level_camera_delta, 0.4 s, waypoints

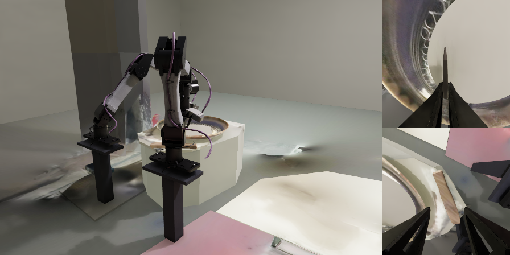R -37 354 1121, 0 100 -1, -38 -1 -93, 60. L -52 396 1436, 1 100 1, 52 1 -85, 8. Camera 455, 0 30 96, 100 0 0

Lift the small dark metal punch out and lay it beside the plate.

R500500500500500500501 L492472493498500503492
